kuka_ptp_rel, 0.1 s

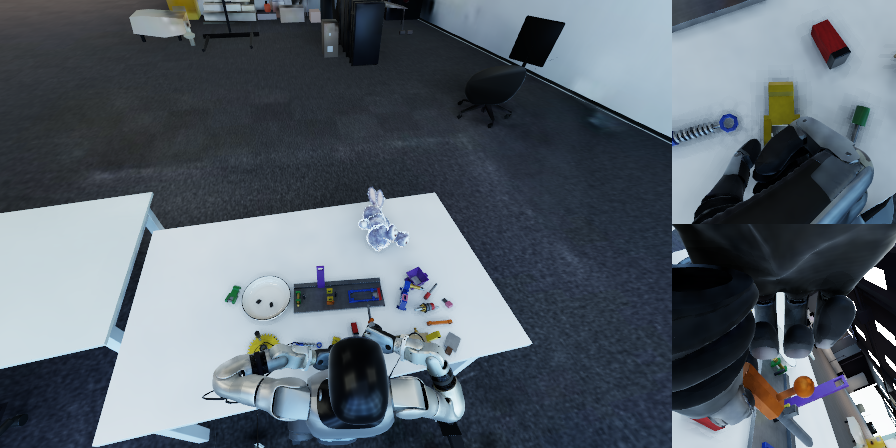R joints 5 -49 -22 -52 -72 -65 3, 206 -92 109, 71 5 -70, 5 -100 -3, 15, tips 8 -82 133, 7 -110 131, 13 -77 86, 27 -80 86, 39 -82 70. L joints -27 71 -57 -48 90 -23 3, 161 34 35, 46 -17 -87, -32 -95 1, 44, tips 6 65 137, 2 122 135, 10 78 85, 25 81 82, 38 84 71. Camera -129 50 1011, 66 -4 -75, -4 -100 2

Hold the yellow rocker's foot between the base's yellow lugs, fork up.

R: PTP_REL {A1 -0.01, A2 -0.02, A3 -0.05, A4 0.04, A5 0.02, A6 -0.15, A7 -0.06}
R: GRIP(0.0)
L: PTP_REL {A1 0.02, A2 -0.11, A3 0.08, A4 0.13, A5 0.06, A6 -0.08, A7 0.04}
L: GRIP(48.7)
